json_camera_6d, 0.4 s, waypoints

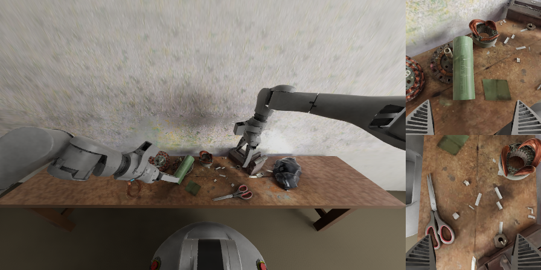R 215 125 644, -17 83 53, -2 -54 84, 119. L -172 187 547, 30 41 86, 85 29 -44, 119. Base. Camera 638, 0 -84 -54
{"right": {"position": [0.215, 0.125, 0.644], "rotation": [-0.984, -0.133, -0.116, -0.025, -0.544, 0.839], "gripper": 0.119}, "left": {"position": [-0.172, 0.187, 0.547], "rotation": [0.427, -0.865, 0.264, 0.851, 0.287, -0.439], "gripper": 0.119}, "base": [0.000, 0.000, 0.000]}

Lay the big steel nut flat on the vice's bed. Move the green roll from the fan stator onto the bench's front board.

{"right": {"position": [0.215, 0.125, 0.644], "rotation": [-0.984, -0.133, -0.115, -0.024, -0.545, 0.838], "gripper": 0.119}, "left": {"position": [-0.173, 0.187, 0.546], "rotation": [0.427, -0.864, 0.264, 0.851, 0.287, -0.439], "gripper": 0.120}, "base": [0.020, -0.001, 0.001]}
